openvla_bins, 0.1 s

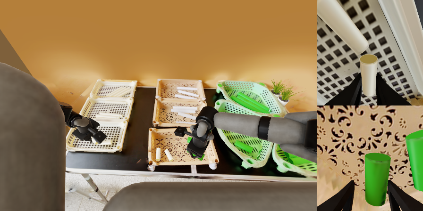R 165 211 700, -1 71 70, 57 -58 59, 44. L -322 163 759, 0 69 72, -53 61 -59, 18. Base. Camera 677, 0 -70 -72

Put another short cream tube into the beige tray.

129 118 119 128 127 129 126 129 124 123 127 128 128 36 128 128 128
